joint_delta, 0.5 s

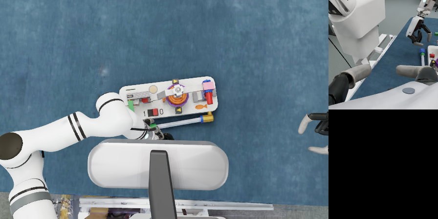R joints -5 -82 102 -63 136 86 141, 257 -305 288, -42 85 -31, 90 43 -6, 35, tips -2 91 128, -16 122 152, -14 79 81, -30 80 71, -46 83 61. L joints -57 -94 -56 -90 -94 72 -49, 306 75 102, 66 11 -75, -70 -29 -66, 25, tips 0 91 123, 20 116 146, 18 80 82, 34 81 71, 54 79 71. Camera 199 41 1120, 15 0 -99, 1 -100 0

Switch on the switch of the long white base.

R500500500500500500500505t500500500l500500500 L685619458293552415471506t500500499i500499500
